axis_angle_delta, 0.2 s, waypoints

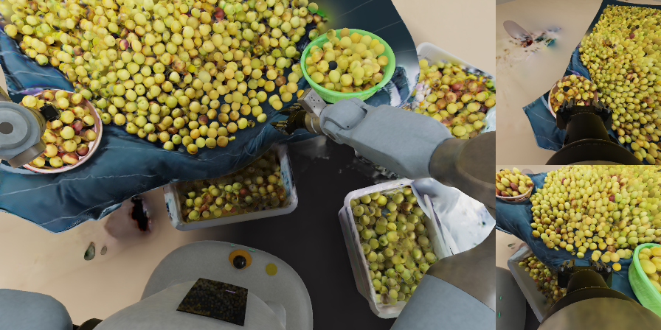R 559 -27 428, 24 52 -82, 90 -43 0, 43. L 371 526 594, 34 42 -84, 74 -67 -3, 40. Camera 175 -23 1357, 24 5 -97, 21 -98 0

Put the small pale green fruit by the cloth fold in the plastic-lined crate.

right position: 0.3 1.5 -2.1; rotation: 0.93 0.16 0.33 0.5; gripper: 3.8
left position: 0.0 0.0 0.0; rotation: 0.64 0.76 0.04 0.1; gripper: 4.1
